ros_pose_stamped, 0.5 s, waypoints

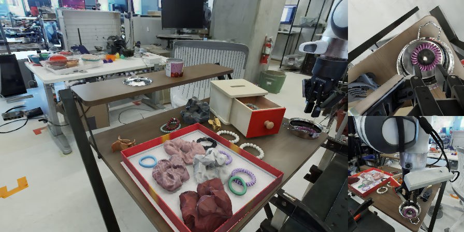R 460 -270 77, 0 0 -100, -86 51 0, 27. Camera 278 428 336, 69 -55 -46, -61 -79 4
pose: {position: {x: 0.4599, y: -0.2697, z: 0.0770}, orientation: {x: -0.496, y: 0.868, z: 0.002, w: 0.000}}
gripper: {position: 0.0271}

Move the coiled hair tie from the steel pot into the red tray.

pose: {position: {x: 0.4702, y: -0.2674, z: 0.0633}, orientation: {x: -0.701, y: 0.713, z: 0.002, w: 0.002}}
gripper: {position: 0.0269}
